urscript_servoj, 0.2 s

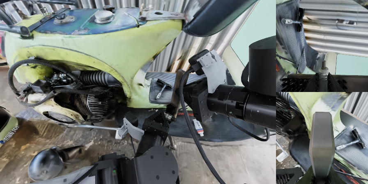R joints 40 64 72 -44 2 2, 260 -98 311, 65 49 -58, 60 -80 -1, 11. L joints -75 89 49 22 -53 -105, 236 -54 222, 92 -36 -19, 18 -4 98, 11. Camera 70 16 553, 61 1 -79, 1 -100 0
servoj([0.6992, 1.1102, 1.2646, -0.7679, 0.0366, 0.0330]) # right
rq_move(225) # right
servoj([-1.3060, 1.5538, 0.8632, 0.3887, -0.9244, -1.8405]) # left
rq_move(225) # left

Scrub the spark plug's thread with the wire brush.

servoj([0.7049, 1.1072, 1.2654, -0.8684, 0.0461, 0.0273]) # right
rq_move(255) # right
servoj([-1.3081, 1.5633, 0.8740, 0.3690, -0.9441, -1.8424]) # left
rq_move(255) # left
